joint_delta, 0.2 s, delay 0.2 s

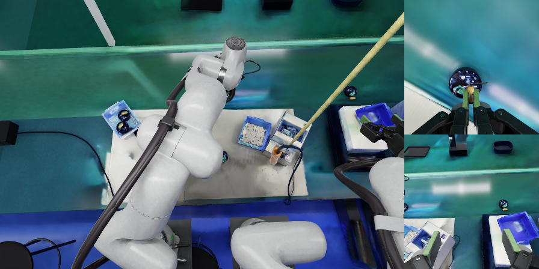R joints 2 -56 -58 -154 -2 155 -53, 351 -542 380, 83 1 -56, 1 -100 -1, 91. L joints -32 47 7 -84 -6 130 -60, 643 -129 47, 0 0 -100, 61 -79 0, 9. Camera 63 -5 1114, 33 0 -95, -3 -100 -2

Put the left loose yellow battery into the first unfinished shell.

R500500500500500500500501 L510479497475499500522491
